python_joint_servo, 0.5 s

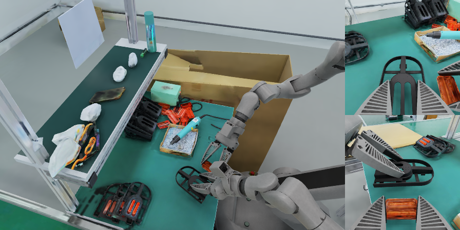R joints -42 -30 -37 -130 17 -60 22, 425 126 63, 34 71 -61, 89 -45 -1, 64. L joints 79 50 -16 -141 -62 59 12, 460 220 81, 66 -29 -70, -41 -91 0, 54. Camera 426 727 983, 19 -67 -72, -96 -27 0
right.servo_j([-0.734, -0.516, -0.654, -2.261, 0.293, -1.053, 0.389])
right.gripper.move(0.064)
left.servo_j([1.371, 0.873, -0.287, -2.454, -1.089, 1.035, 0.201])
left.gripper.move(0.054)

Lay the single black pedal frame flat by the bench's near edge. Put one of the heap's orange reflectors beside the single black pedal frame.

right.servo_j([-0.720, -0.501, -0.710, -2.148, 0.275, -0.952, 0.366])
right.gripper.move(0.060)
left.servo_j([1.467, 0.892, -0.253, -2.431, -1.002, 0.916, 0.169])
left.gripper.move(0.013)
